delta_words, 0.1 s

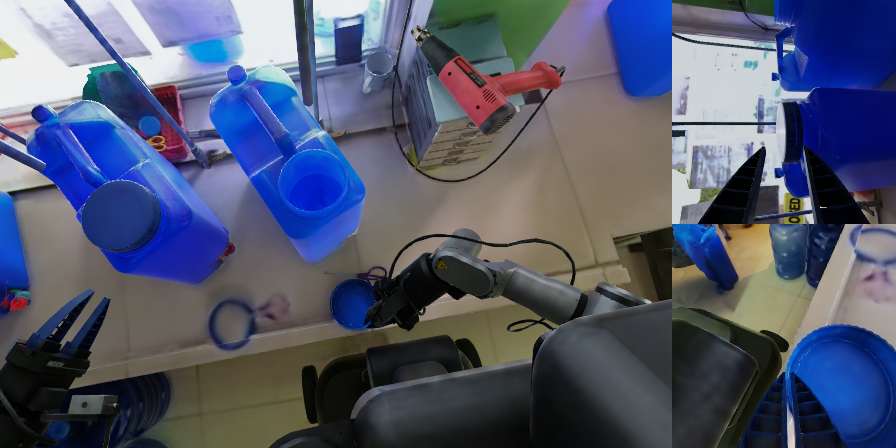R 80 962 -8, -55 71 -45, -57 8 82, 4. L -354 593 25, 40 18 90, 3 98 -21, 37. Camera 1022, 0 97 23, 100 0 0

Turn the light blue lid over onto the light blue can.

R right 10 up 36 away 5 tipaway 7 ccw 1 tipleft 6 close 4 L right 58 down 15 away 8 tipnear 4 cw 4 tipright 9 open 7
